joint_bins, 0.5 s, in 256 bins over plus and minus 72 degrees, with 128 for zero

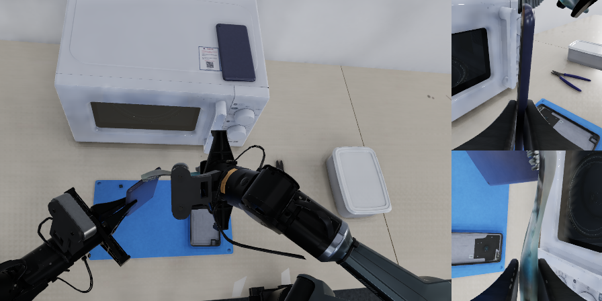R joints 49 67 -59 -14 57 -43, 227 -114 266, 46 22 -86, 88 4 48, 14. L joints -64 87 -11 -14 -61 6, 198 18 196, 62 -76 -18, -78 -63 -3, 6. Camera -5 -10 867, 41 -22 -88, -8 -98 21

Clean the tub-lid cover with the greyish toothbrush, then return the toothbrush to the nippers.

136 131 122 128 131 128 0 128 128 128 128 129 146 0
